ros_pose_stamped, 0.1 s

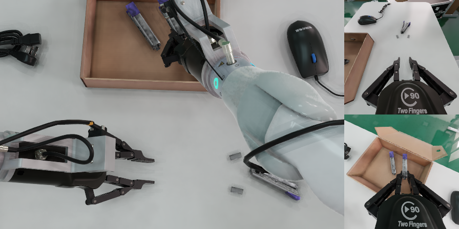R 652 -8 54, 59 26 -76, 41 -91 1, 16. L 405 48 45, -1 -77 -64, -100 0 1, 32. Camera 299 -2 847, 25 1 -97, 0 -100 -1
right_pose: {position: {x: 0.6517, y: -0.0084, z: 0.0538}, orientation: {x: -0.918, y: -0.197, z: -0.337, w: 0.069}}
right_gripper: {position: 0.0161}
left_pose: {position: {x: 0.4055, y: 0.0476, z: 0.0449}, orientation: {x: 0.641, y: -0.641, z: 0.297, w: 0.301}}
left_gripper: {position: 0.0317}

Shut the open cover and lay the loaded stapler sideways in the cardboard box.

right_pose: {position: {x: 0.6502, y: -0.0059, z: 0.0431}, orientation: {x: -0.918, y: -0.196, z: -0.336, w: 0.073}}
right_gripper: {position: 0.0133}
left_pose: {position: {x: 0.4054, y: 0.0478, z: 0.0448}, orientation: {x: 0.641, y: -0.640, z: 0.296, w: 0.301}}
left_gripper: {position: 0.0316}
